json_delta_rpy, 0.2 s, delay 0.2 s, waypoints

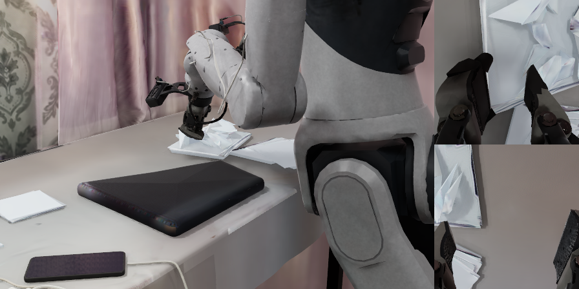R 475 -344 165, 33 23 -92, 26 -95 -14, 88. L 402 -56 72, 43 -35 -83, 21 -86 47, 25. Camera -445 994 451, 57 -77 -30, -80 -60 0

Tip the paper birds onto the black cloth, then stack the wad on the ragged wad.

{"right": {"position": {"x": 0.3, "y": -0.5, "z": 0.7}, "rotation": {"roll": 0.8, "pitch": 0.3, "yaw": -0.2}}, "left": {"position": {"x": -1.7, "y": -4.0, "z": -3.7}, "rotation": {"roll": -0.1, "pitch": -0.9, "yaw": 0.6}, "grip": 0.20}}
